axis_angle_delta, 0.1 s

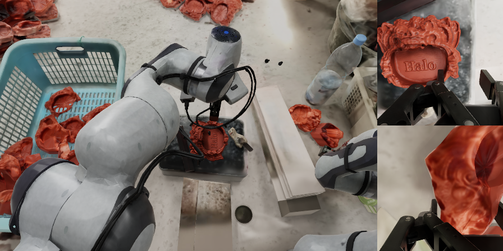R 300 -568 23, 16 -17 -97, 70 72 -1, 71. L 529 -172 172, -1 0 -100, 93 -38 -1, 50. Camera 84 26 954, 47 -11 -88, -24 -97 0

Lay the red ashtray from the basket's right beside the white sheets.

right position: 0.1 -0.1 0.0; rotation: -0.51 -0.78 0.35 0.2; gripper: 3.1
left position: 0.0 0.0 0.0; rotation: 0.35 0.23 0.91 0.1; gripper: 5.0
